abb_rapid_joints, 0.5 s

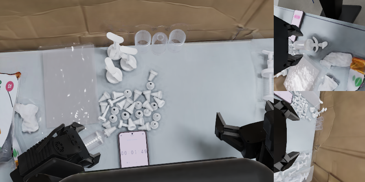R joints 58 -9 -3 -142 -6 28 5, 252 -227 158, 80 13 -59, 15 -99 -1, 107. L joints 31 15 -24 -125 121 -50 65, 203 135 39, 15 -30 -94, 89 45 0, 72. Camera 162 13 920, 18 -1 -98, -8 -100 0
T_ROB_R: MoveAbsJ [57.9,-8.7,-3.2,-141.7,-5.7,28.1,4.7], vmax, fine, tool0;
T_ROB_R: g_MoveTo 106.6;
T_ROB_L: MoveAbsJ [30.6,15.3,-24.1,-125.3,121.2,-49.8,64.5], vmax, fine, tool0;
T_ROB_L: g_MoveTo 71.9;

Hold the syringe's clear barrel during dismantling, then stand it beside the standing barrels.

T_ROB_L: MoveAbsJ [28.5,17.0,-26.4,-122.7,125.5,-51.3,60.4], vmax, fine, tool0;
T_ROB_L: g_MoveTo 72.2;
